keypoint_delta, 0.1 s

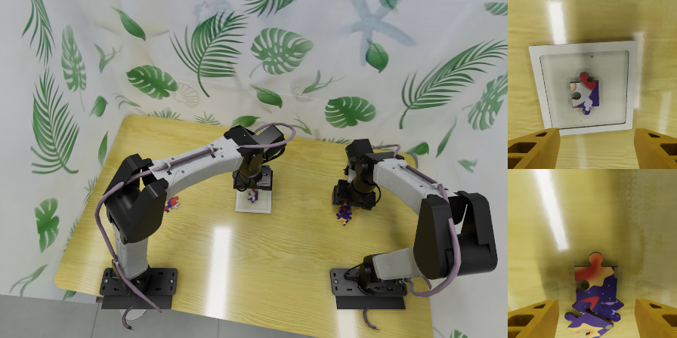R 295 814 311, 1 100 -1, 98 -1 -17, 49. L 12 757 347, 11 99 9, 99 -10 -9, 49. Camera 844, 1 88 47, 100 -1 0

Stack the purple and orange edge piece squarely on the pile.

R500510499496499501504499499 L447487492496505483490499507
